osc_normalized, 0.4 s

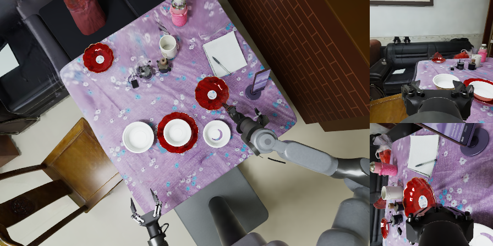R 552 -307 108, 70 -1 -72, -71 -16 -68, 2. L 420 215 200, 96 -13 -26, -14 -99 1, 89. Camera 502 -59 1148, 7 -5 -100, -55 -84 0

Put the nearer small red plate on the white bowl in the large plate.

[-0.021, 0.083, -0.011, 0.001, 0.003, 0.059, 1.00, 0.000, 0.000, 0.000, 0.000, 0.000, 0.000, -1.00]
